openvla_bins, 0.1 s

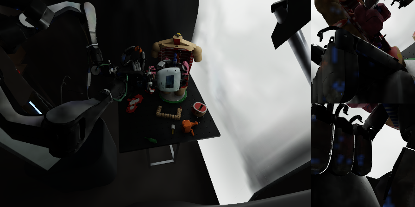R 78 -167 666, 31 -93 20, -94 -26 23, 14, tips 52 98 72, 53 59 76, 28 80 14, 41 79 -2, 54 79 -14. L -85 -248 751, 55 -83 7, 83 54 -14, 31, tips 39 -102 74, 39 -44 76, 23 -73 15, 37 -72 0, 52 -72 -12. Camera 630, -2 -65 -76

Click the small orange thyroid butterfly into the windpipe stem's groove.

128 128 128 128 128 128 0 128 128 128 128 128 128 128 128 128 128 128 128 128 128 128 123 120 124 136 135 120 38 128 128 128 128 128 128 128 128 128 128 128 128 128 128 128
